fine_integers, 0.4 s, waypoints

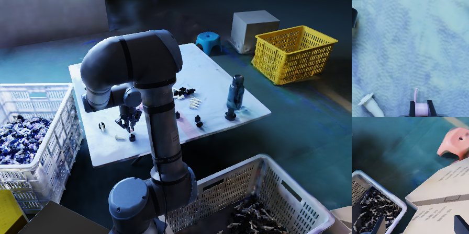R 374 -363 420, 48 1 -88, 1 -100 0, 88. L 428 605 21, 0 0 -100, 91 -42 0, 19. Camera -369 -29 901, 70 34 -63, 44 -90 0
37401,-36264,41959,-30408,-163,-7724,8753,42774,60484,2097,26428,16981,-45,1851

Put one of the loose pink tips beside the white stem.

37403,-36263,41960,-30408,-163,-7724,8758,42647,60400,1977,26474,16915,-46,449
